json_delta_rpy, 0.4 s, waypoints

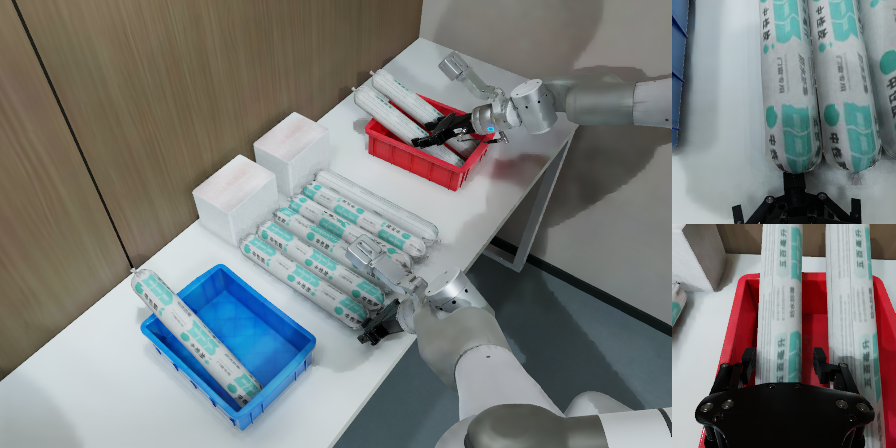R 723 -265 77, 80 9 -60, 11 -99 -1, 56. L 549 167 26, 58 -1 -81, -1 -100 0, 0. Camera 243 628 919, 42 -51 -75, -78 -63 -1

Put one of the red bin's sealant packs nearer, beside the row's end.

{"right": {"position": {"x": -0.9, "y": 0.7, "z": -13.6}, "rotation": {"roll": -0.1, "pitch": 0.3, "yaw": 0.0}, "grip": 0.77}, "left": {"position": {"x": 0.8, "y": -0.2, "z": 0.3}, "rotation": {"roll": -0.2, "pitch": -0.4, "yaw": 0.1}}}
